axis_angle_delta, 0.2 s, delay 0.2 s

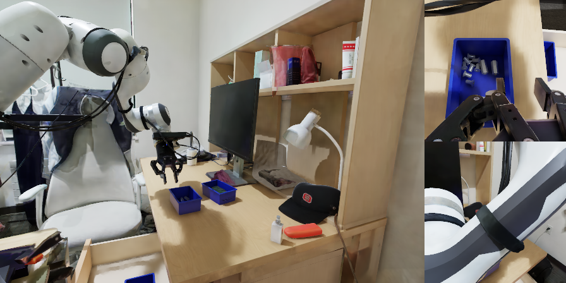R 522 178 101, -14 -67 -73, -98 18 1, 40. Camera 191 -551 390, 58 80 -16, 81 -59 2

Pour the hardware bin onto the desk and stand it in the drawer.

position: 0.0 -0.9 -6.0; rotation: 0.58 -0.75 0.32 1.3; gripper: 4.0
